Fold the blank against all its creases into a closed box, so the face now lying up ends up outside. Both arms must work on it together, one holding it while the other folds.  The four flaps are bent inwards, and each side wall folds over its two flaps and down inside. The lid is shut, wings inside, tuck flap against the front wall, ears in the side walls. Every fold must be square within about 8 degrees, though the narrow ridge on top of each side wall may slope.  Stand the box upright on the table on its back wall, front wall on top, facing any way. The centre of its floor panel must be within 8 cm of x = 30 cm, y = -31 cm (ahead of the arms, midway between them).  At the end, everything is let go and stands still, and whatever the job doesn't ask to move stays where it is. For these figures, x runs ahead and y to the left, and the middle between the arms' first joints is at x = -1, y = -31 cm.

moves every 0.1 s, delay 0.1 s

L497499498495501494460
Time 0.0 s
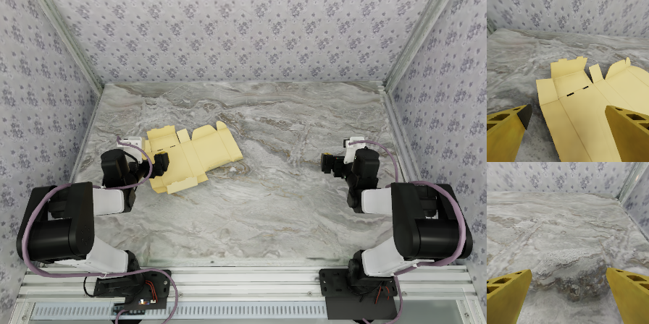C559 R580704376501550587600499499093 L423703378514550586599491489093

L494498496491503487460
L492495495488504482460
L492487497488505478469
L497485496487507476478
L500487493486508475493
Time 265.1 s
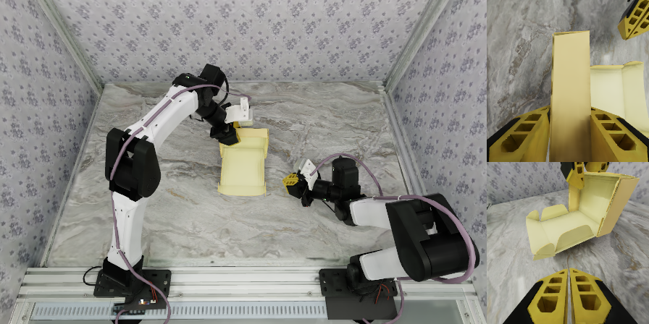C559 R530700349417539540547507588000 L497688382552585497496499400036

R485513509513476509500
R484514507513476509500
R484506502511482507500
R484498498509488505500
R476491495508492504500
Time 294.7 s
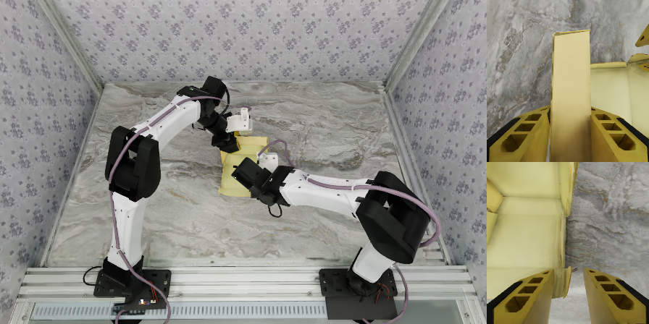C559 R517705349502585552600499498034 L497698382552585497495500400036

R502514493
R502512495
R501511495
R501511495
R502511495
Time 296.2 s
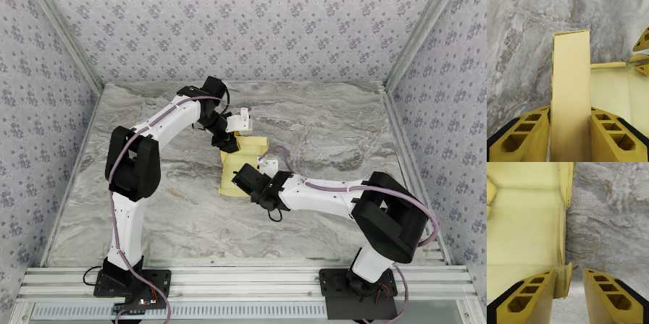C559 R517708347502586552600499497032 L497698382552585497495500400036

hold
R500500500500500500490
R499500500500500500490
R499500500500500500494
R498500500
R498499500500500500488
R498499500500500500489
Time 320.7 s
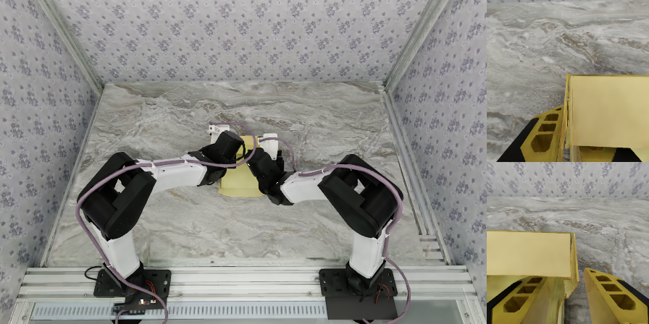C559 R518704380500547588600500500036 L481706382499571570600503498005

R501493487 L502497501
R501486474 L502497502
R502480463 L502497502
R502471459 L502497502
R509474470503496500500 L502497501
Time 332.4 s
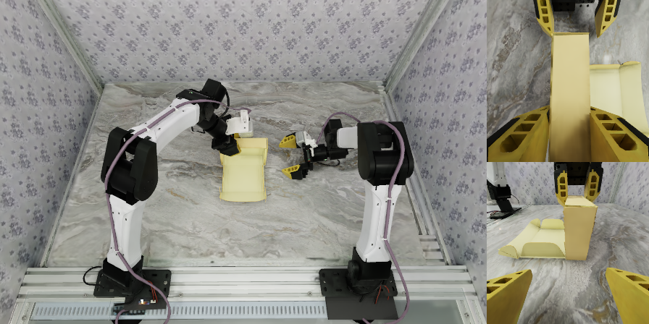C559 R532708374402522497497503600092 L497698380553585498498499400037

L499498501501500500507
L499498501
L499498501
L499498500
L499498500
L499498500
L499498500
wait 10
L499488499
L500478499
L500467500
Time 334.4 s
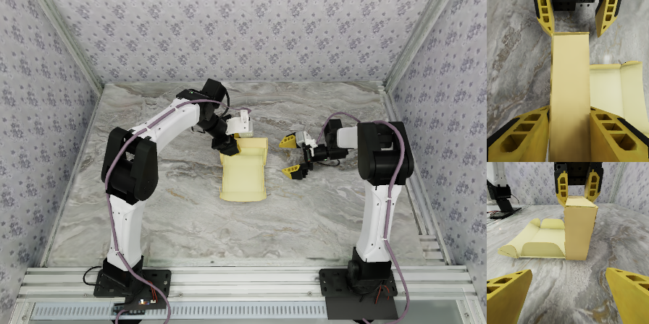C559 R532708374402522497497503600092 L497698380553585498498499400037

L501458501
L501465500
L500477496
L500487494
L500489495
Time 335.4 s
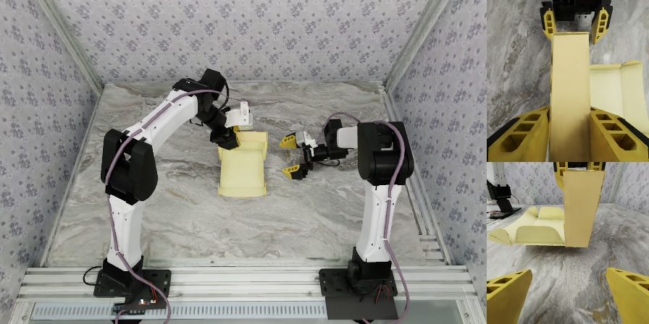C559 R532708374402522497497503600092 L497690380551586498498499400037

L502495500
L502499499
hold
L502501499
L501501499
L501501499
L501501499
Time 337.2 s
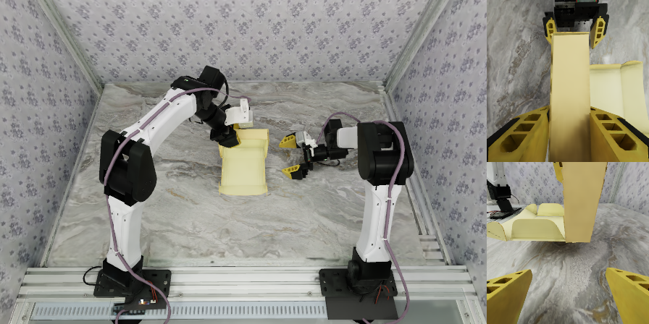C559 R532708375402522497497503600092 L497687380553585499498500400037

R488505497500503498500 L500496500
R486502497500504498500 L500494501
R481494501503503498500 L500495501
R478488504504502499500 L500498500
R477488505504501499500
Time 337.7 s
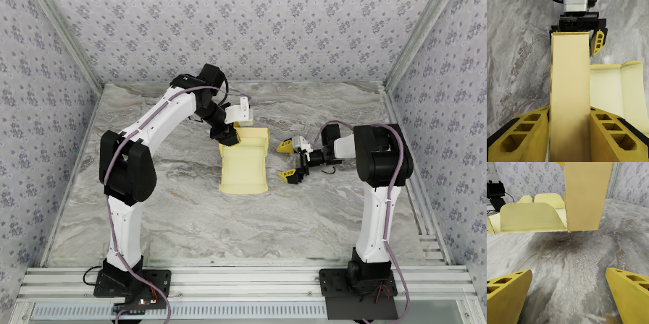C559 R528712373403523500501506600092 L497685380553585499498501400037

R478489504503501499500
R480489504503501499500
R482489502503501499500
R484489502503501499500
R489490500503501499500
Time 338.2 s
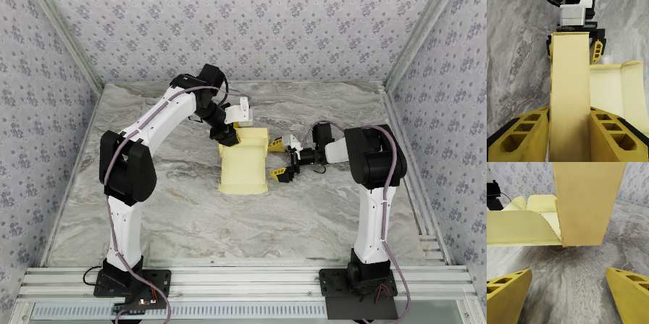C559 R522712374403523499501506600092 L497685380553585499498500400037

R490491500503501499500
R490491499503501500500
R488491499503501500500
R486492498503501500500
R489492499503501499500
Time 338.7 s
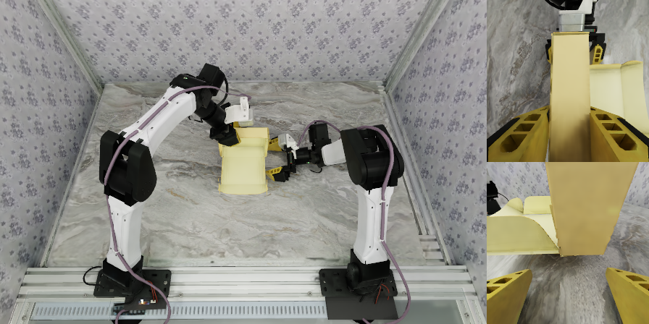C559 R518712374403523500501506600092 L497685380553585499498500400037

R493493499503501499500
R496493499503501499500
R496493499503501499500
R496493499503501499500
R496493499
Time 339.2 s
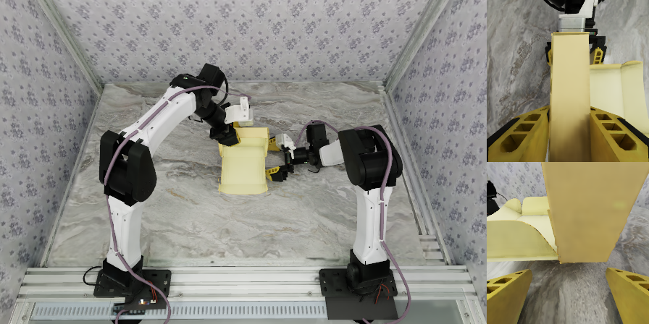C559 R517711375403523500502506600092 L497685380553585499498500400037

R497493499
R498492500
R499494501
R500497500
hold
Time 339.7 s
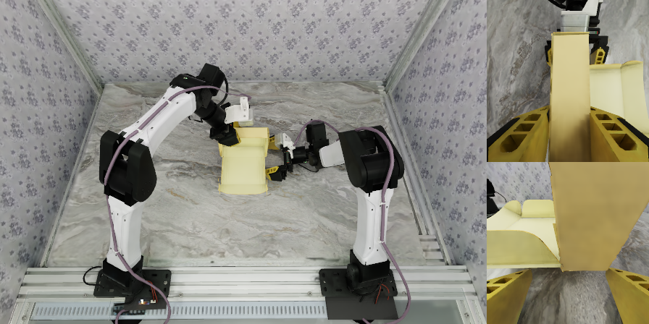C559 R516710375403524502503503600092 L497685380553585499498500400037

R500502499
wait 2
R498500499 L500503501
R497499498499499500500 L500506501
R496498497 L500508501
R495497498 L500510500
R497496498 L499513499
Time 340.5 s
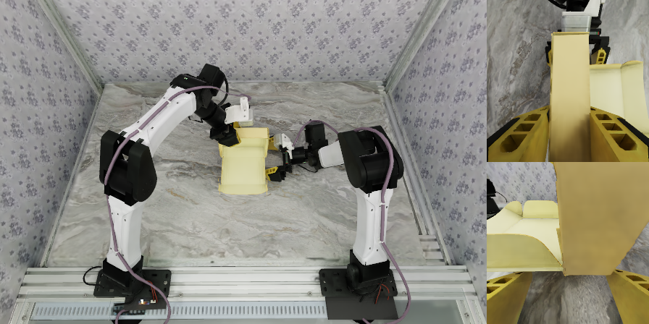C559 R515710374403524501502503600092 L497686380553585499498500400037

R499496499 L499516499
R500497500 L500515500
R500496501 L500514501
R500496501 L501515502
R500495501 L500515502
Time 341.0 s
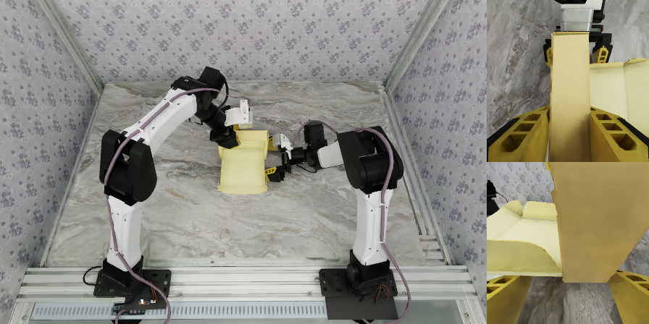C559 R514709373403525501502504600092 L497688379552585498498499400037

R500495501 L501516501
R500496501 L501517502
R500497500 L501516501
L501512502
L500510502
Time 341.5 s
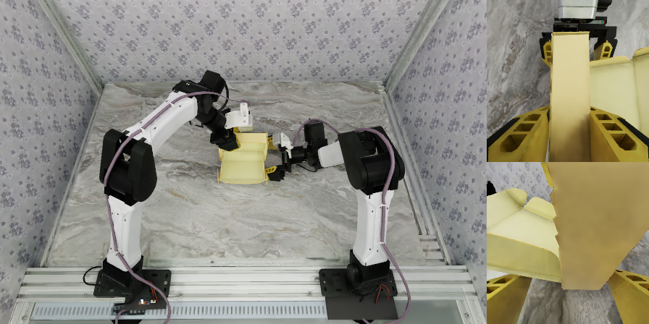C559 R514708374403524501502503600092 L497691379552585498498499400037

L500509502
L500509501
L501509501
L500507501
L500504501
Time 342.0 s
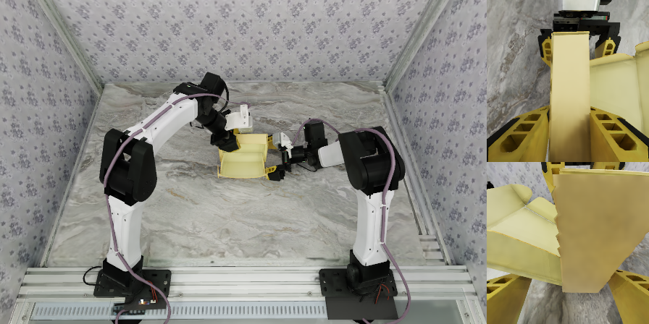C559 R514708374403524501502503600092 L497693379552585498498499400037

L500502501
hold
hold
hold
hold
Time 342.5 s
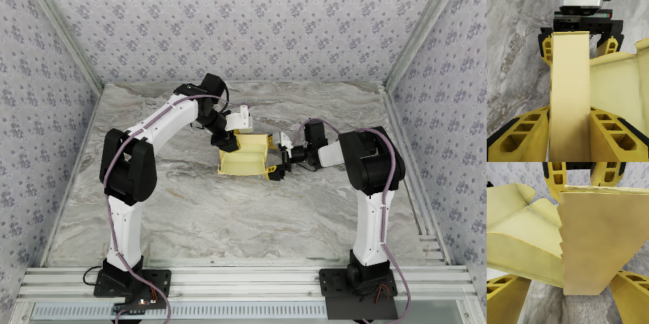C559 R514707374403524501502503600092 L497693380553585499498500400037

hold
L500503499
R500499499 L500506499
L500506499
R500498499 L500507500
R500497499 L500507501
R500497499 L500507501
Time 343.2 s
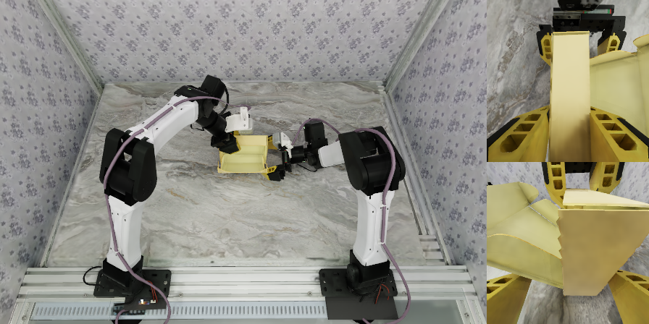C559 R514708373403524501502504600092 L497695379553585498498500400037

R499497499 L500508501
R499498498 L500509500
R499499498 L500507500
R499499498 L500505500
L500502501
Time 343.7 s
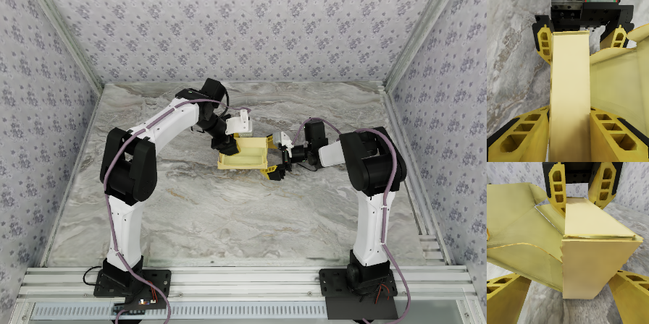C559 R514707373403524501502504600092 L497698379553585498498499400037

hold
hold
hold
hold
hold
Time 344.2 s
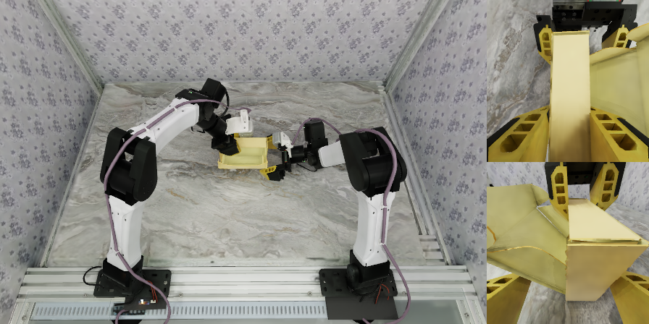C559 R514706373403524501502504600092 L497698380553585498498500400037

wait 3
L500500500500500500515
L500501500500500500515
L500501500500499500509
hold
hold
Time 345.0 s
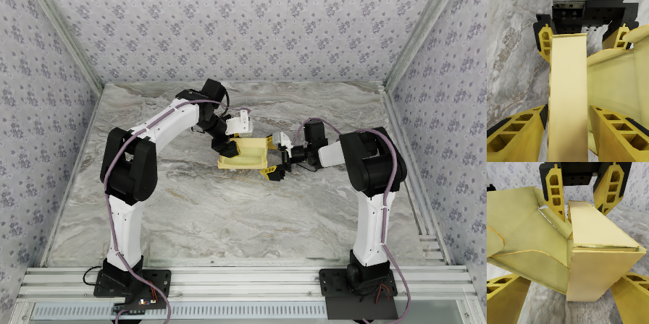C559 R514706373403524501502504600092 L497698379553585498498500400051

L500499501
L497491501
L495483500
L493475500
L491467501
L489460501
L487458499
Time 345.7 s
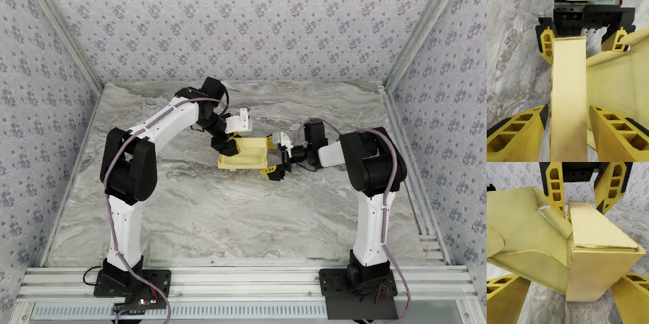C559 R514706373403524501502504600092 L497696380553585499498500400051

L489462495500493500500
L492464493500486499500
L495464491501479498500
L496464493502475498500
L498464501505472498500
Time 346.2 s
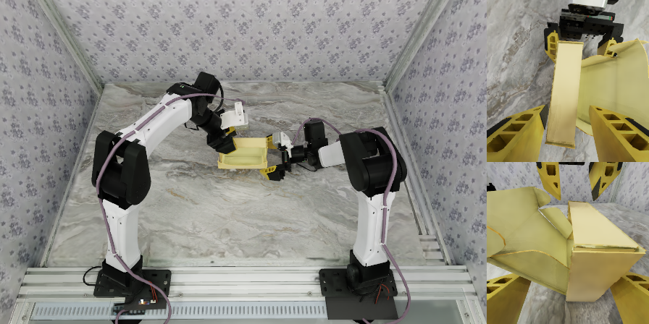C559 R514706373403524501502504600092 L493690378553585501510495401051

L502465505507471498500
L501467506507470498500
L500467507507470498500
L499465508508469498500
L498465508508469497500
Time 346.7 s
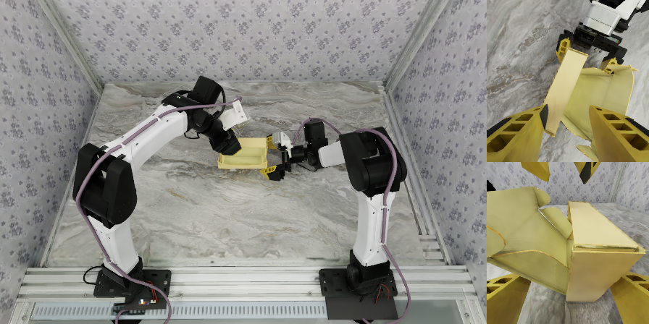C559 R514706373403524501502504600092 L494684375550585516539495408051

R500501501500499500495 L499468504509468497528
R500501502500499500495 L499471501510468497528
R500501502500499500492 L500474499511467497516
R500501503500500500494 L500473500513467497500
R500501504500500500491 L499472502513466497500
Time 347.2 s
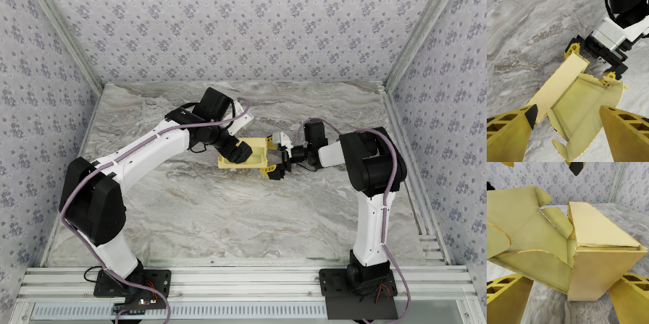C559 R514706373403524501502504600084 L497683370542585532565496424079

R500501505500500500494 L498471503514465496500
R500501506500500500492 L497470503514465495500
R500501507500500500494 L495470501514465495500
R500501507 L493470505513472496500
R500501507500499500494 L491470506513473496500
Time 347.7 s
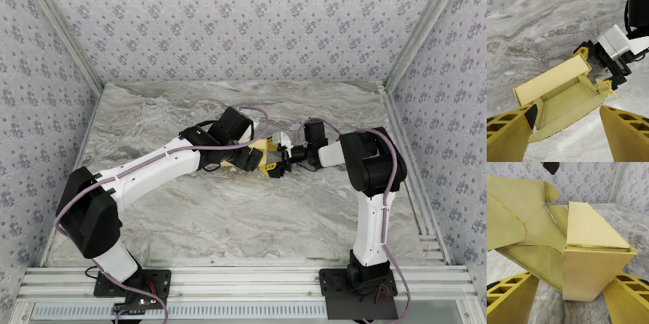C559 R514706373403524501502503600073 L500682366530584546584500446079

R500502507500499500494 L490471505513475496500
R500502507 L491472503512475496500
R500505504499499500494 L493473500512477497500
R500508500497499500494 L491474500511477497500
R500509499497500500500 L490475501510477498500
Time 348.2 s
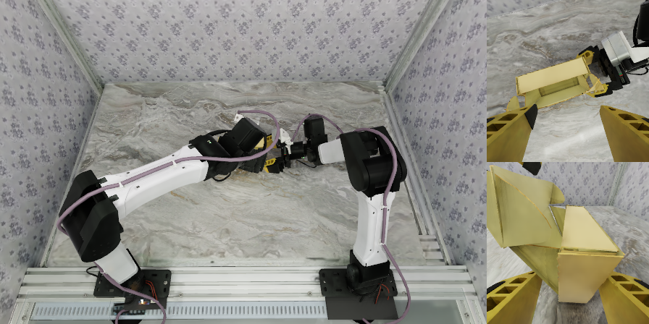C559 R514704375403524501501501600063 L501680363519580557595500468079

R500509499497499500500 L489476502509479499500
R500508500 L490477505509484500500
R500507500 L490480507508488501500
R500503499 L490484508507491502500
L491484507506493502500
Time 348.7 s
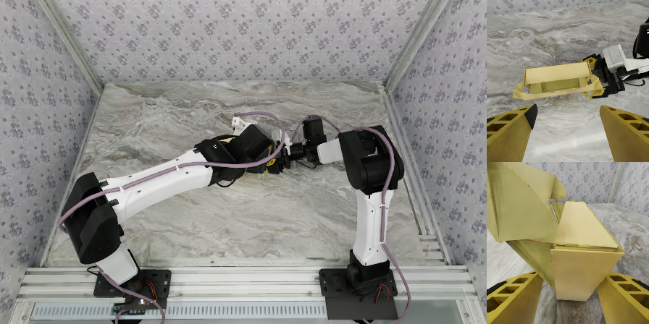C559 R514707375403524500501503600062 L501678362513578562598499481079

L493483507506494502500
L493483507506494502500
L494485507506495502500
L494491505504496502500
L495496502503498502500
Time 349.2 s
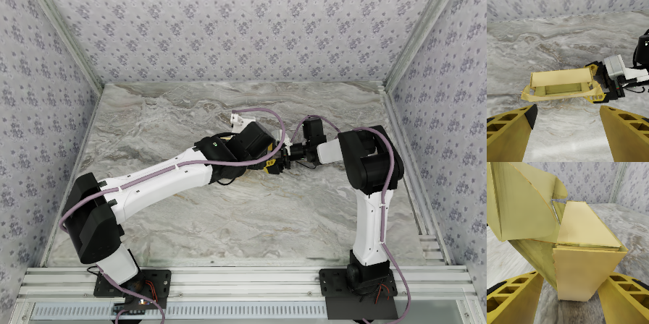C559 R513707375403524499500503600062 L500675363509575565599500486079

L497498501
hold
hold
hold
hold
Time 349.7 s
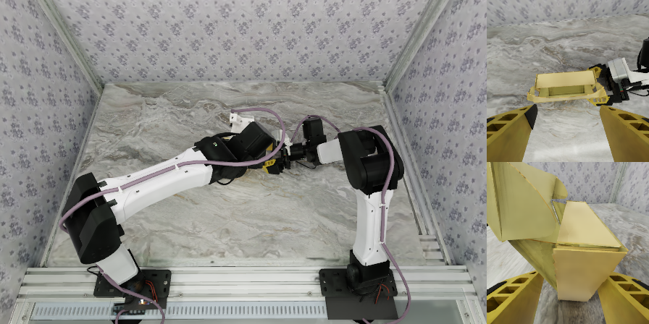C559 R513707375403524499500503600062 L499674364507574567599502488079

R500500501500501500495
R500500502500501500495
R500500503500501500495
R500500504
R500500505500501500495
R500500506500501500495
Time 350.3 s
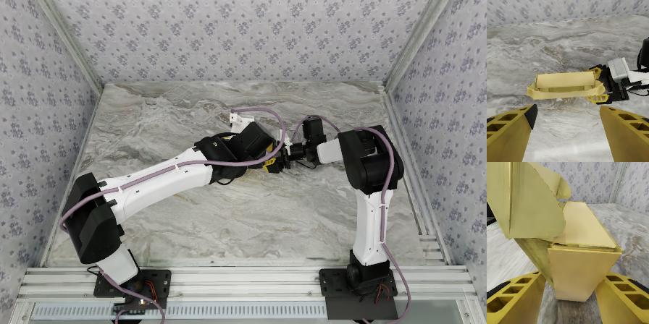C559 R513707375403524499500503600055 L499674364507574567599502488079

R500500506500501500495
R500500506500500500495
R501501504499501500495
R501501502499501500495 L501498500
R502502500499501500495 L502498500
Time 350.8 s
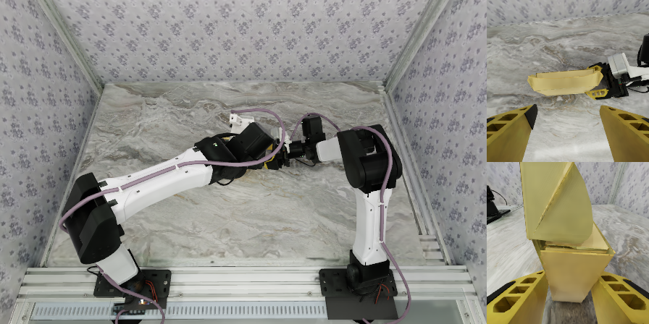C559 R513706377403524500500502600046 L498675364506574567599503488079

R502502500499501500495 L502498500
R502502500499501500495 L501498500
R501502500499501500495 L501498500
R501502500499500500495
R502502500499500500508
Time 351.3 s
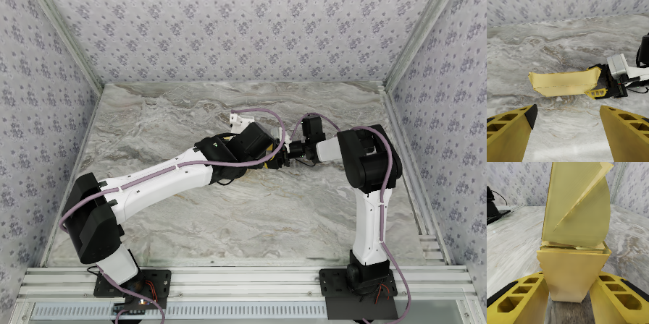C559 R513706377403524500500503600042 L499675364507574567599502488079

R501502500
hold
hold
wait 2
L500508506500499499505
L499518512499499499505
